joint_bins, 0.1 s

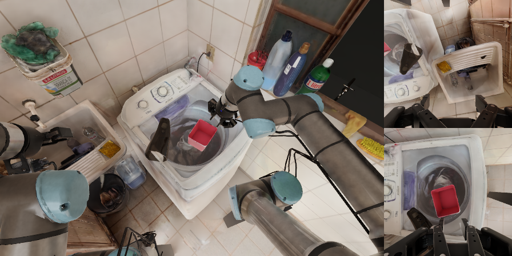R joints 81 -123 130 -109 -82 -119, 341 -187 432, 24 9 -97, -91 -33 -26, 36. L joints 72 -126 112 -103 -83 -17, 372 356 599, 46 -1 -89, -1 100 -2, 88. Camera -19 84 1081, 48 -21 -85, -40 -91 0

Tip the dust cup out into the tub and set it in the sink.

128 128 128 128 128 128 104 128 128 128 128 128 128 255
